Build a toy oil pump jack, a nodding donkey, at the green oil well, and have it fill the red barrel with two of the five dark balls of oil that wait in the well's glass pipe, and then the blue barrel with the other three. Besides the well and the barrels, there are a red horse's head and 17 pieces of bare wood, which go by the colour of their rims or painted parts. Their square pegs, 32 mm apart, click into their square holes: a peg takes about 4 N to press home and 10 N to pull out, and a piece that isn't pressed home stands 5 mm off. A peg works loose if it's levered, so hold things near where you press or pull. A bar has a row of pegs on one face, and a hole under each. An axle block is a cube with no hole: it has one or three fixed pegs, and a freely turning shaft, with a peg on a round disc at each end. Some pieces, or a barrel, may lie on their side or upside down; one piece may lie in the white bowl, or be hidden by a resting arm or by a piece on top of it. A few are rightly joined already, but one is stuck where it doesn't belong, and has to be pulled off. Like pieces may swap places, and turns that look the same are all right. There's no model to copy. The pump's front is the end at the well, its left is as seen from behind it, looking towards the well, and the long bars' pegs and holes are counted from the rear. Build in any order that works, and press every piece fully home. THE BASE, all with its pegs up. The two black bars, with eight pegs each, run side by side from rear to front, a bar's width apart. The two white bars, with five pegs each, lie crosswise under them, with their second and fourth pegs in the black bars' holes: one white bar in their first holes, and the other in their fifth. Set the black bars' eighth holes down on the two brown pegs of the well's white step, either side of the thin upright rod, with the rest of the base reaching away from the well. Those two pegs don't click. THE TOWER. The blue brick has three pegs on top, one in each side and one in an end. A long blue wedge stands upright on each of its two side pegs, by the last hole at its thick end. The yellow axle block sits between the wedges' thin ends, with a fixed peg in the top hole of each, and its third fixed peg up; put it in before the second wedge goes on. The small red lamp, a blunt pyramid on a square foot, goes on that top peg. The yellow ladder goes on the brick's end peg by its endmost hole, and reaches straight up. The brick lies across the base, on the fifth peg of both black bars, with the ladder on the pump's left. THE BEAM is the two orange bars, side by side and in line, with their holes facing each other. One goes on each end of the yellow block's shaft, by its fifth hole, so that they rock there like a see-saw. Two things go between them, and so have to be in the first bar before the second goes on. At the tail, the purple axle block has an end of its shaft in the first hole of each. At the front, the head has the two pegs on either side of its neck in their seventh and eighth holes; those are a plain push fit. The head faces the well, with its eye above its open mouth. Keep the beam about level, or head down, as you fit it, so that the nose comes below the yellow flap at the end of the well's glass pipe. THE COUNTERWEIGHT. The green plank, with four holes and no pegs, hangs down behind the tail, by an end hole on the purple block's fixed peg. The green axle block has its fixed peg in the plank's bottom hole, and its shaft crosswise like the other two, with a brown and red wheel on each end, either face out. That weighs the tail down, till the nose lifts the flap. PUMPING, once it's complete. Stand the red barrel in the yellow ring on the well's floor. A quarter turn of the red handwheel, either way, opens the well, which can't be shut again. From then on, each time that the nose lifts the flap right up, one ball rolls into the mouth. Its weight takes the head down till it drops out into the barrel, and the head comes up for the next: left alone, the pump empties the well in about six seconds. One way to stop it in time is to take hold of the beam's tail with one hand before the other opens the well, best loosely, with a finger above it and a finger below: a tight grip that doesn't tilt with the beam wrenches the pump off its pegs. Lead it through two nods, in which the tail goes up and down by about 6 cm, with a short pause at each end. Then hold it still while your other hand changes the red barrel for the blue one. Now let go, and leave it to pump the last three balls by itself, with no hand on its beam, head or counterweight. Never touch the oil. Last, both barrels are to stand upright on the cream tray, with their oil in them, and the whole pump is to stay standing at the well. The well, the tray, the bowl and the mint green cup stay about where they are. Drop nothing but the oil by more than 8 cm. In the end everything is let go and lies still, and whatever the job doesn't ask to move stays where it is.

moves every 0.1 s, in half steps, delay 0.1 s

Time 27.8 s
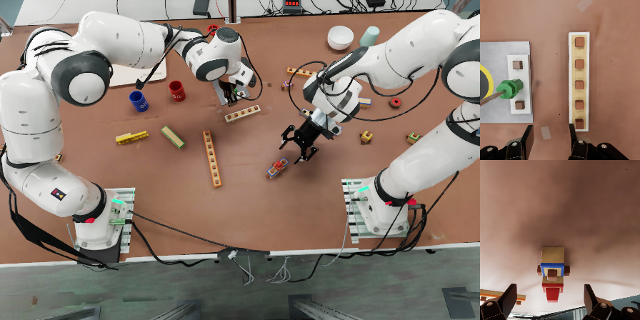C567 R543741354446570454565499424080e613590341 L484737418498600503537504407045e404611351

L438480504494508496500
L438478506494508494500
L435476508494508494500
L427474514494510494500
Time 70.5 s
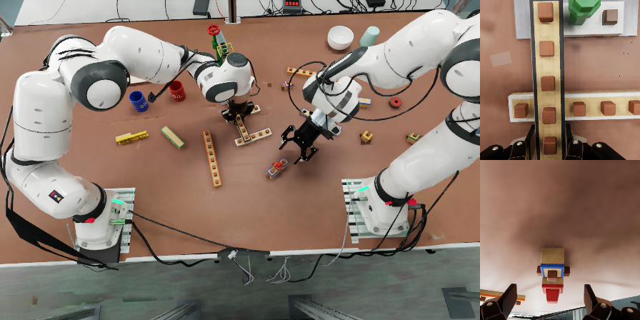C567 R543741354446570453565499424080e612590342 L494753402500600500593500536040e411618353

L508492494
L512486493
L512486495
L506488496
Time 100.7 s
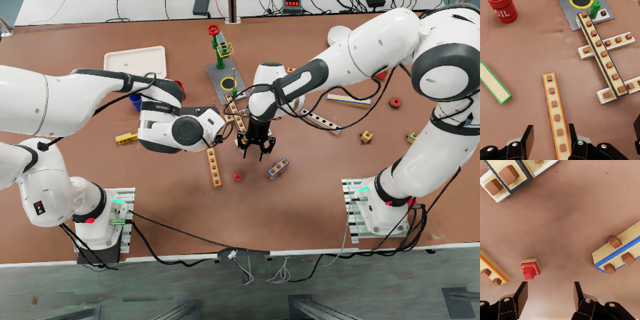C567 R508735349488586450599504483058e598597348 L465714359499591540600499505044e374586303

R445512483498484494500 L440450531492500500500
R449512485498482492500 L436450532490500501500
R447512487500480492500 L430444538490502501500
R455506487498486492500 L442454529490502501500
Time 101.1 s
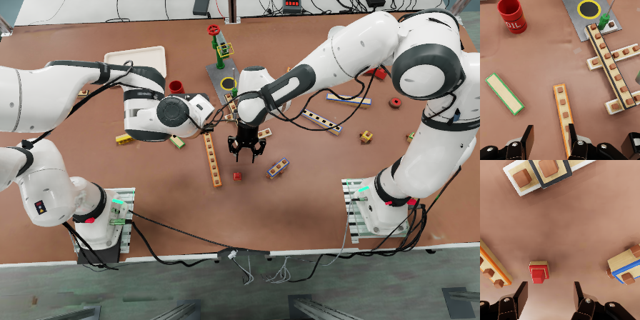C567 R501738348495587451600503495058e591602352 L458708366499592538600499505044e366586301

R461504486498490494500 L438454530490502499500
R471500488498492494500 L434456530490502499500
R475498488500492494500 L428454538488502501500
R479494489500494494500 L440462525490502499500
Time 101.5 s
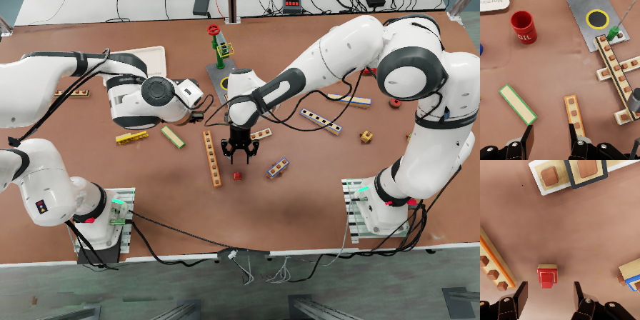C567 R497740347499587450600502502058e587607354 L450703373499593536600499505044e359586298

R483490489500498494500 L438464528490502499500
R489488489 L436466528488502499500
R492488492 L428466536488502499500e449512485
R492486492 L442470527488502499500e455510489
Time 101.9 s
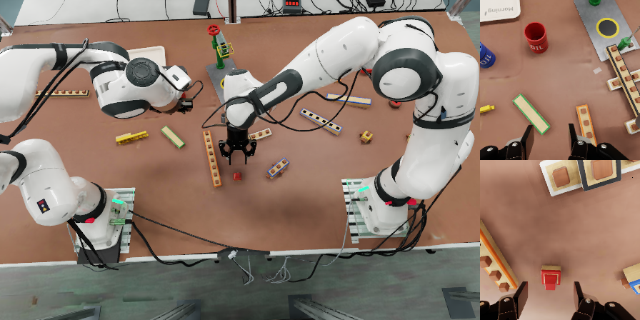C567 R495741347500587451600502504058e585608355 L441699380498594534600500506044e353587296

R493486490 L442468529488502497500
R492488492 L440466531490504499500
R494492494 L436462538488504499500
R498496498 L448466531490504499500
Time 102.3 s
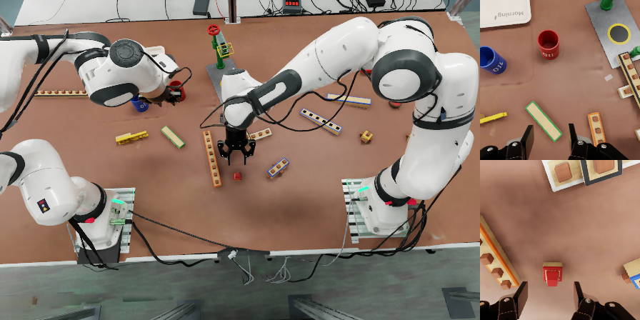C567 R494740346502587450600500503058e585608354 L432696387498595531600500506044e349588296

L446462537490504499500
R504500502 L444460539490504499500
L437458546490504499500
L450462535490504497500
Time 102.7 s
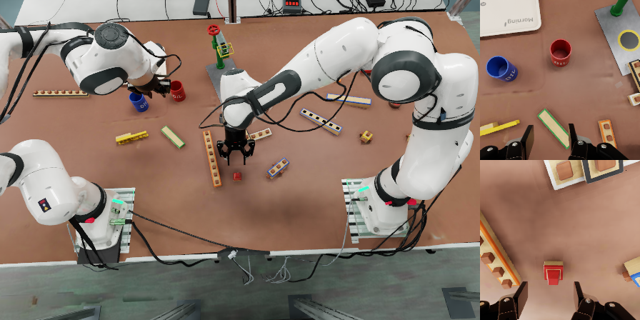C567 R494740346502587451600499503058e584608354 L423693394498596528600500506044e346589296

L448462537490504497500
L446462537488504497500
L441460543488504497500
L454464533490504497500
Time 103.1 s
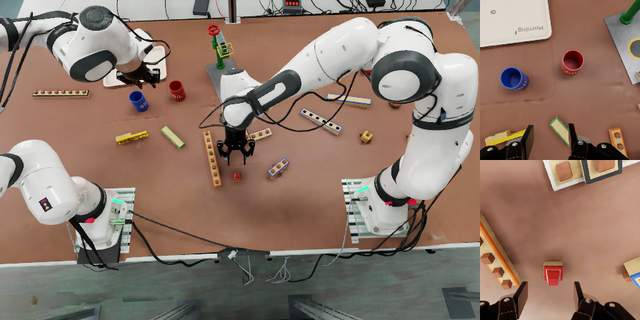C567 R494740346502587451600499503058e584608354 L415690402498596526600500506044e345589296

L460466530490504497500
L467468524488504497500
L471470522488504497500
L473474522490504497500
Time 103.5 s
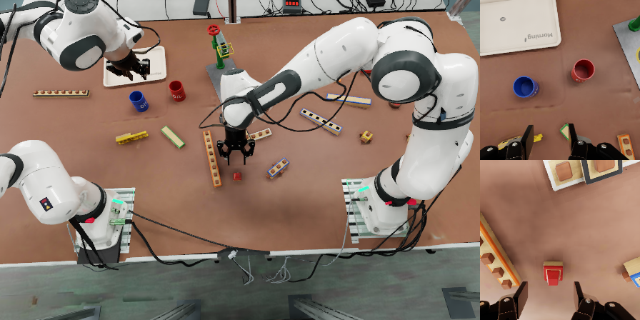C567 R494740346502587451600499503058e584608354 L407687407498597525600500506044e344589296

L479478521490504497500
L485482515490504497500
L491484512490502497500
L493486512490502499500e524492507
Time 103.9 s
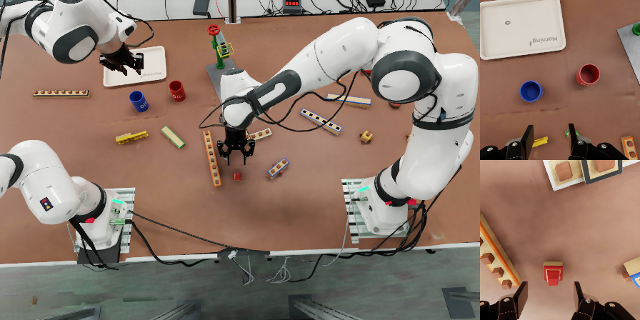C567 R494740346502587451600499503058e584608354 L403685410499597524600500506044e343590297

L493486512490504499500
L491486514490504499500
L493488516490504499500
L497490512492504500500
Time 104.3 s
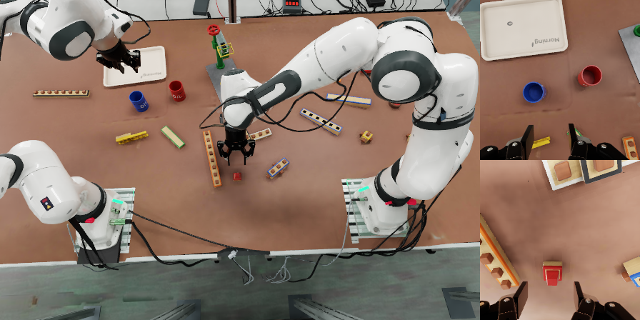C567 R494740346502587450600499503058e584608354 L401683412499597523600499506044e343590296

L501494510492504500500
L506496506492502500500
L506496506492502500500
L506496506492502500500
L506494506492502500500
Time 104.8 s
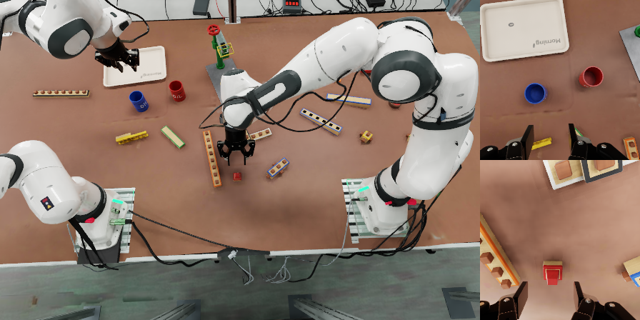C567 R494740346502587450600499503058e584608354 L400683412499597522600499506044e344589297

L506496506494502500500
L504496506
hold
hold
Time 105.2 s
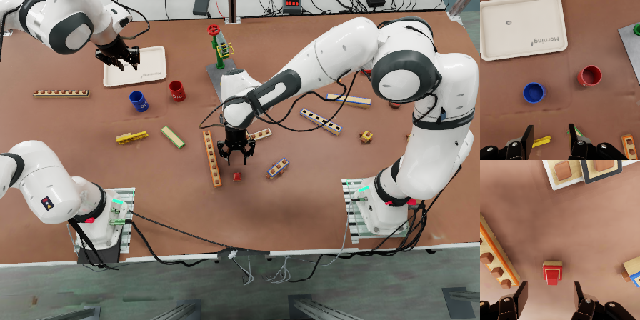C567 R494740346502587450600499503058e584608354 L401683413500598520600499505044e345589298

L500500496
L500498496
L498498496
L498500496
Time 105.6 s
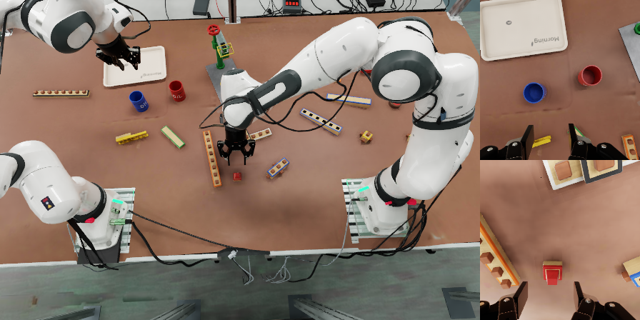C567 R494740346502587450600499503058e584608354 L401683414499598519600500505044e347588298

L500500496
L500500496
L500500494
L500500494
R498506496 L500500494
R498512494 L500500494
R499526486 L500500494
R497536478 L500500496
R496546474 L500498496
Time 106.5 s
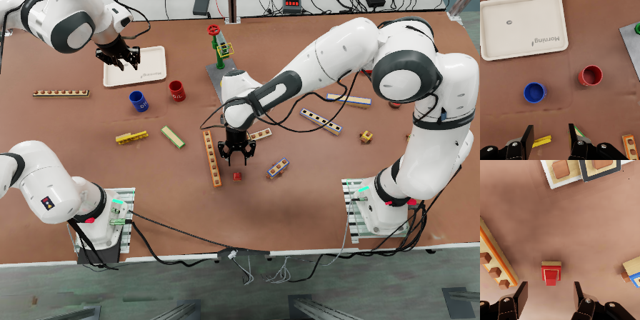C567 R495740345502587451600499503058e585608354 L401683414499598519600500505044e347588298

R494550472 L500498496
R490550473 L502496498
R485548477 L502496498
R483544479
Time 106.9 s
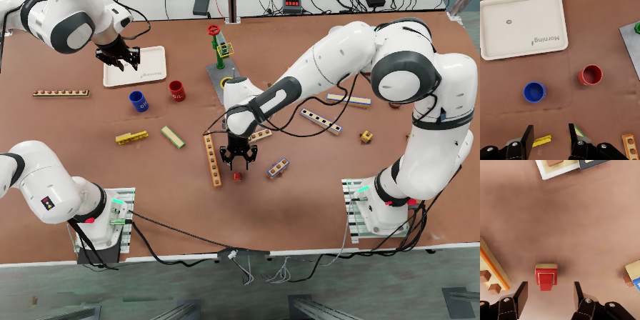C567 R496745342502587452600499503058e584608353 L401683413499598519600500505044e346589298

R483540481
R483536483
R485534485
R485534485
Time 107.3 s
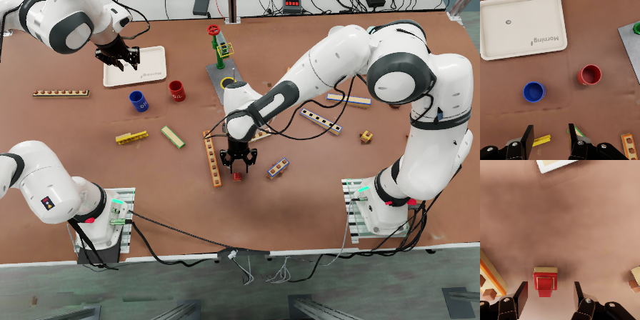C567 R496748340502587451600499503058e582610354 L401682413500598519600499505044e346589298

R485532485
R485530485
R485526487
R485522489
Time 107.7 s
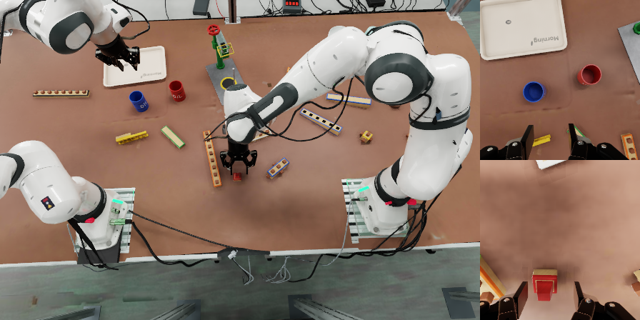C567 R496749340502587451600499503058e582611354 L401682413500598519600499505044e346589298

R484520491
R484520491
R484520493
R486514495
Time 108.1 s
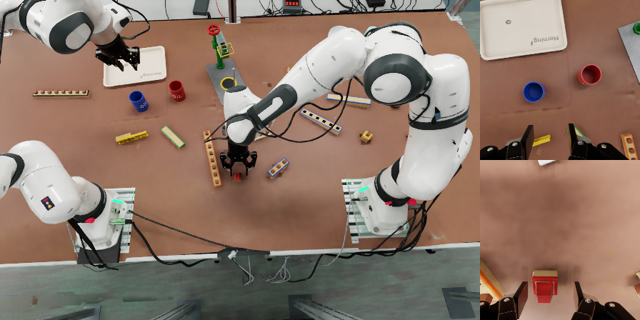C567 R496751339502587451600499504058e581611354 L401682413500598519600499505044e346589298

R488508499
R490502503
R496498506
R500496504
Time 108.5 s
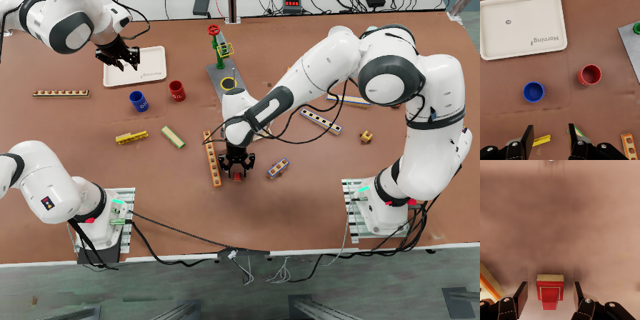C567 R494753338502587451600500503058e579613355 L401682413500598519600499505044e346589298

R504494500
R504494498
R504494496
R504494498
R504494498
R506494498
R504494500
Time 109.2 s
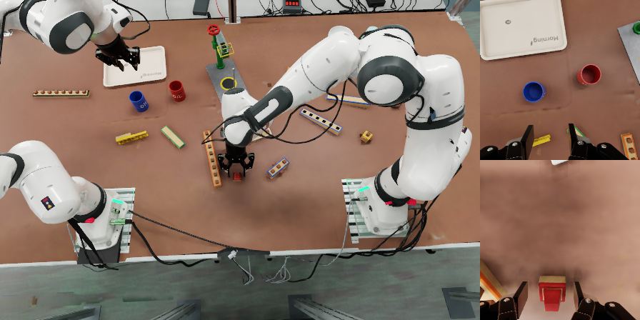C567 R494753338502587451600500503058e579614355 L401682413500598519600499505044e346589298

R504494500
R504494500500500500460
R504494500500500500460
R504496500500500500460
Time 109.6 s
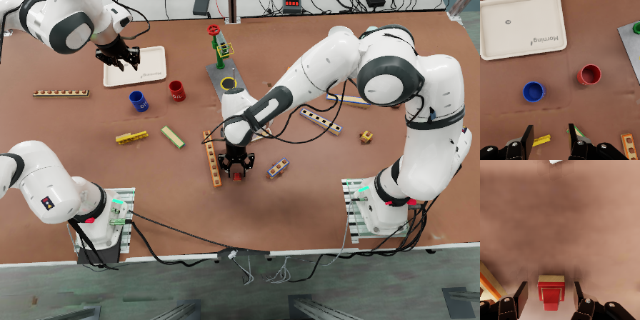C567 R494753338502587450600499503049e579614355 L401682413500598519600499505044e346589298

R504496502500500500460
R504498502500500502470
R504500500500500502470
R504500500500500500470
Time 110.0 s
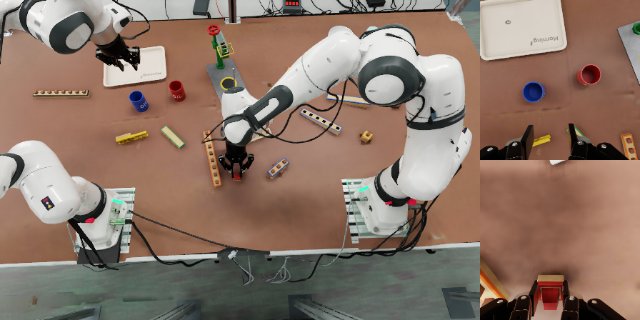C567 R494752338502587450600500503031e579613355 L401682413500598519600499505044e346589298

R504502500
R504502500
hold
hold
hold
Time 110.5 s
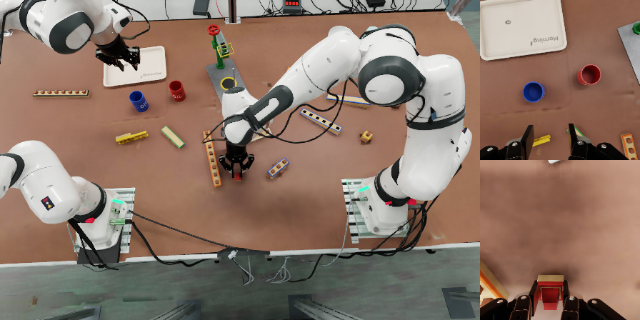C567 R494752338502587450600499503031e579613355 L401682413500598519600499505044e346589298

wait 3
R500492500 L510504495500502500500
R500484500 L521508487500506500500
R502466500 L546514473502510498500
R504452498 L565520458502514498500
R506452496 L563520456502514498500
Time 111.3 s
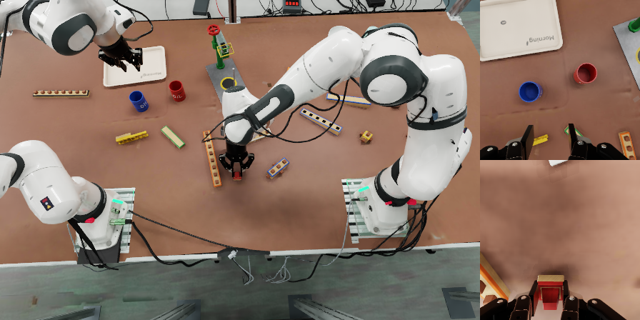C567 R494750339502587451600500503031e580612354 L404683412501598520600499502044e346589298

R518452499 L567522450502514496505
R530454500498506498490 L569520448502514494505
R538456502498506498490 L573520444502516494505
R558460507498508500490 L578520438502516494500
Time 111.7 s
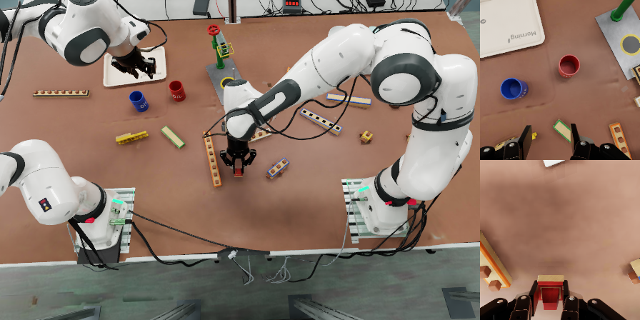C567 R496744340501587451600500503031e584607352 L415686406503598521600498494049e346589299

R573464512498510500490 L580522435502516492500
R583468517498510500490 L580522435502516492500
R591470521500510500490 L578522436502516492505
R591472521500512500490 L576522436500516492505
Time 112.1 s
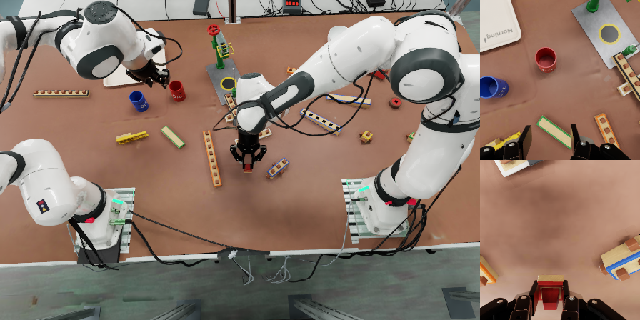C567 R506739343499587451600499497031e592601349 L427690399507597524599497485049e347588300

R591472519502512502490 L576522438500516494500
R565478512502508502490 L555518453500510496500e514496495
R565478514502508502490 L555520455500510496500
R567478516502508502490 L559522455500510496500
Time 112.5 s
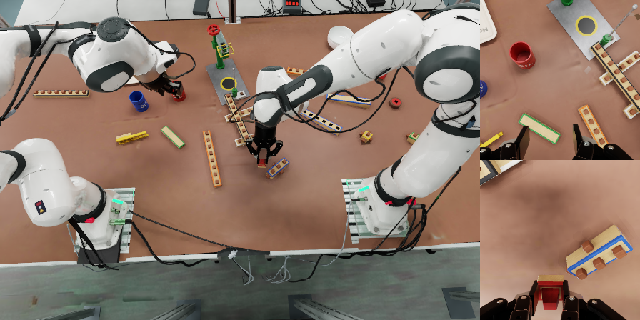C567 R520737347497587451600498491031e600595345 L438692391511596525597495476054e348588300

R575478520502510502490 L569526452500512496500
R559480515502506502490 L554524461498510496500
R563478518502508502490 L556526459500510498500
R567474518502508502490 L561526457500510496500
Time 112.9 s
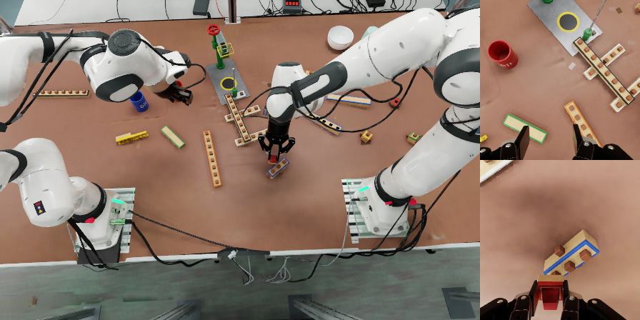C567 R530735350494587452599499486031e606591340 L447694386514596526595494470054e351587301

R579472523500510502490 L569528450500512496500
R561474518500506502490 L554524459500510498500
R563472520500508502490 L554528459500510498500
R565472520500508502490 L558530459500510498500
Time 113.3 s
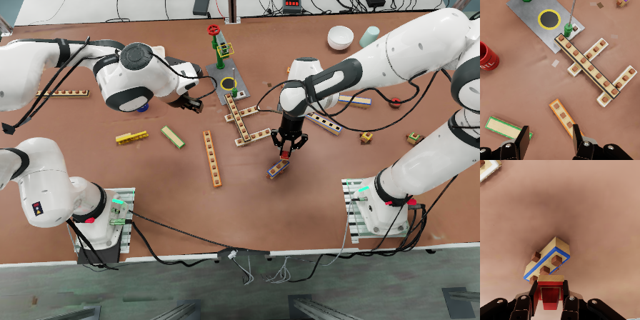C567 R541733354492588452598499481031e612588335 L456697380517595527593494463054e355586303

R575472522500510502490 L567534456502512498500
R557476517500506502490 L552528465500508498500
R561476518500508504490 L554534465502510498500
R565476520500508504490 L558536467502510498500
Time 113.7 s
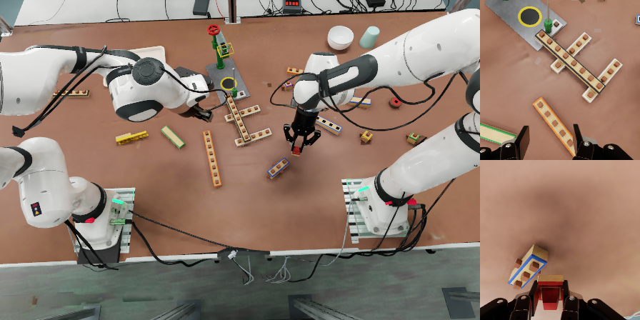C567 R552731357490588453597498476031e618586329 L465701374520594527590493458054e361586305

R575476522500510504490 L566540464504512498500
R557478519502506502490 L552532473502508500500
R561482522502506502490 L554536475504510502500
R567486522502506500490 L560536475506510500500
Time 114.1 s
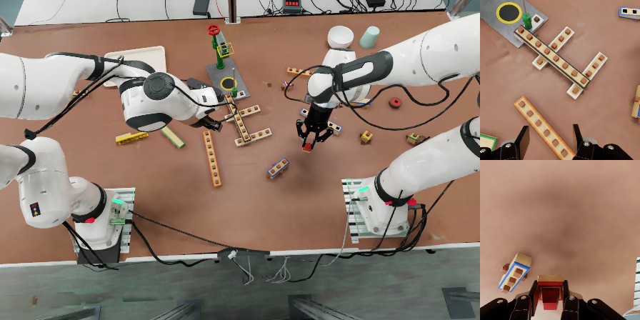C567 R562729360486587453596499471031e622585324 L473706368523594526588491452054e367586306

R581488527502508500490 L568540472508512500500
R567490524 L553534479506510500500
R573492526502504498490 L555536477506510500500
R578494529502504498490 L559538477506512500500
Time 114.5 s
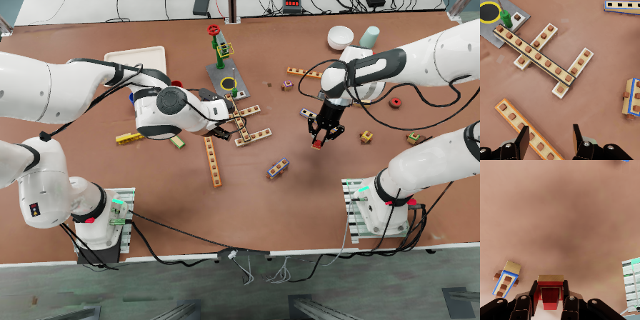C567 R572729363482587454594500465031e626585321 L481711363526593527585492447054e375586308

R588496531500504498490 L568540472508512500500
R571494526 L553532479506510500500
R573496526500504498490 L558536475506510500500
R576496529502504498490 L562538476506512500500
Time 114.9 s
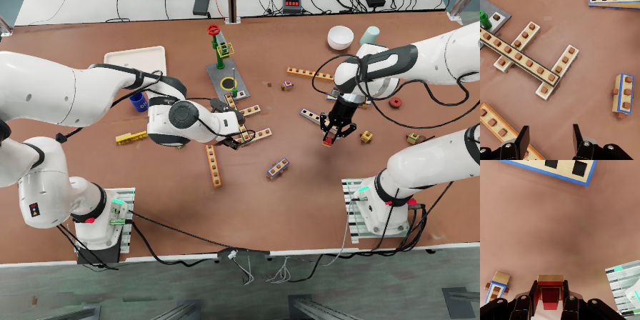C567 R583730367480587455592501460031e628585320 L489716358528592528581493442054e384587310

R588498533502506498490 L570542470508512498500
R573494526 L555534477506510498500
R574494528500504498490 L560536475506510498500
R580496529500504496490 L564538476506512498500
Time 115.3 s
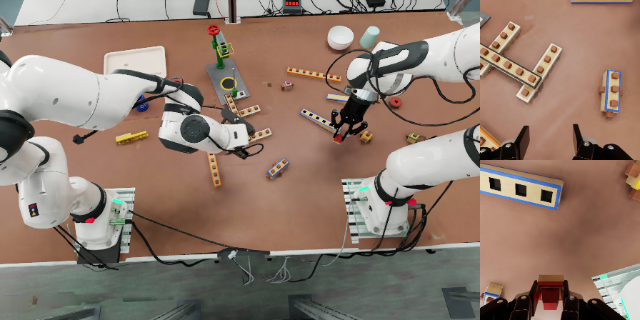C567 R594731370477587456590501456031e629585320 L498721353530591529578494438054e392590312

R590498533500506496490 L572540472508512498500
R572496528 L557532479506510500500
R576498529498504498490 L561536478506510500500
R580500531498504498490 L563538478508512498500
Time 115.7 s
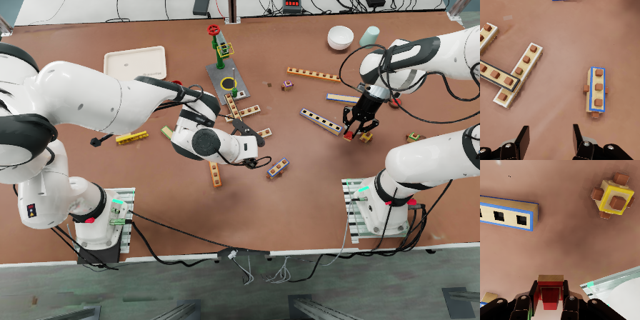C567 R605731374475587458587501451031e631585321 L506726347532590530574496433054e400593314

R592502535498504498490 L570542474508512496500
R574502532 L557532481506510498500
R574504534496502498490 L557534483506508498500e551532511
R572508534494502496490 L553530487508508498500
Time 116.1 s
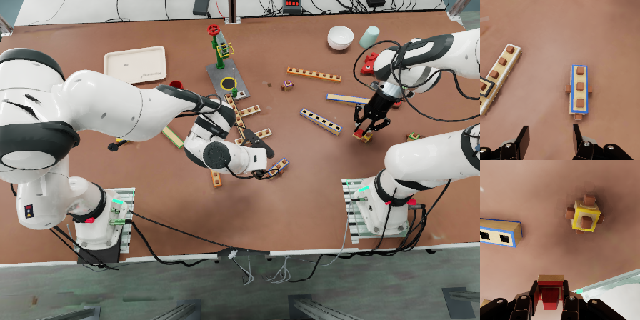C567 R615731376472587460584503447031e632585321 L514731342534589530570497429054e408597314

R572512534492502496490 L551526489508508498500
R570514532492500496490 L545522491506506498500
R558514529492498496490 L534516496506504500500
R551516527492498496490 L526512500506504500500
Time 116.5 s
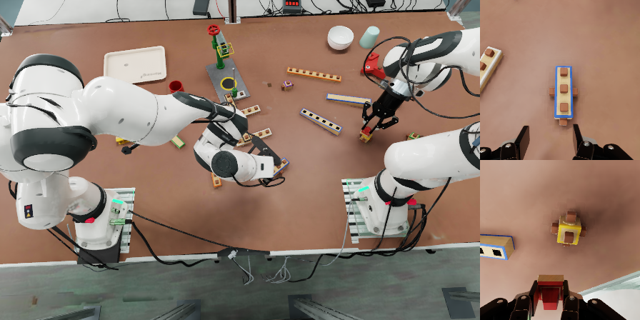C567 R623731379470588462582503443031e633585323 L521735339536588530567498426054e414601314

R545516525492496496490 L522508501506502500500
R543516523492496496490 L518506503
R543516521492496496490 L516506503506502500500
R543518521492496496490 L514506505
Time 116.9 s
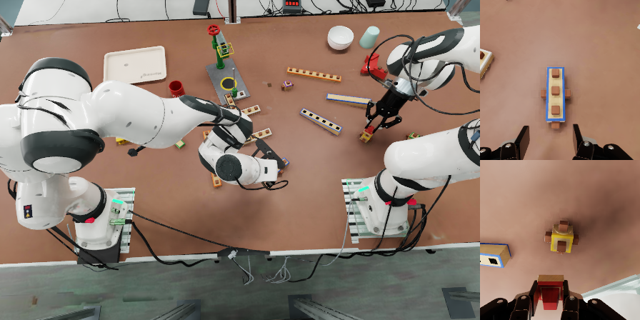C567 R626732381469587462581503442031e634585326 L523737337537588530566498425054e416602314

R541516520494496496490 L514506505
R537520518494494496490 L510504507
R533522518494494496490 L508502508
R529520518494494496490 L505500510
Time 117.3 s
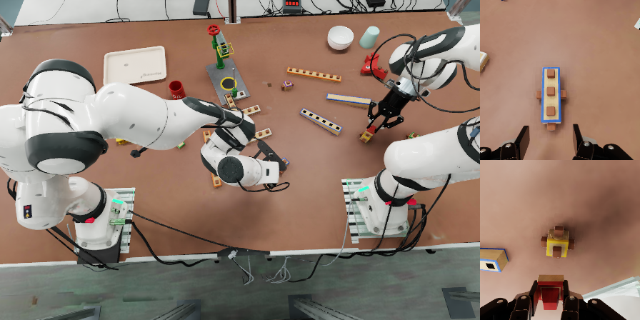C567 R628733381469587461580503441031e634585328 L525738336537588530565499424054e418603314

R527518518494494496490 L503498512
R527516518496494494490 L503498512
R525514517496494494490 L502498508
R525512517496494494490 L502500504
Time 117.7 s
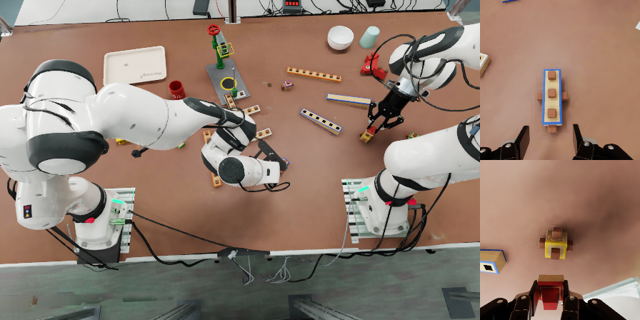C567 R629734381469586460581502441031e634586330 L525737337537587532565500424054e418603314

R525512517496494494490
R521512515496496496490
R515512511
R508510504
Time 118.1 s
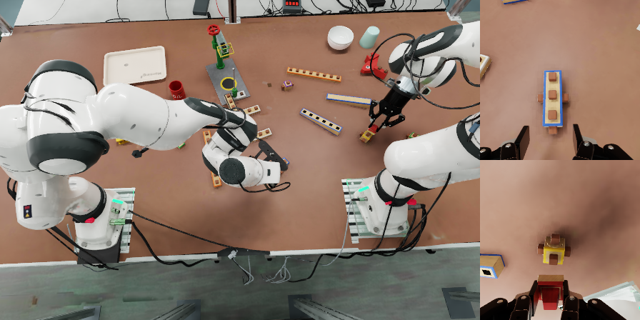C567 R631735383471587460582501442031e635586332 L525737337537587532565500424054e418604314

R504506500
hold
R498496498
R496494498
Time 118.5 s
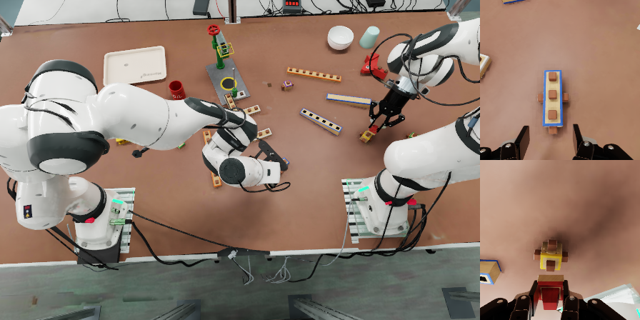C567 R632736384472586458582499443031e635587336 L525738338537587532565500424054e418604314

R496494498
R496494498
R496494498
R496494498
R496494498
R496494498
R496496498502502500490
R496502496502506500490
R496508496502510500490
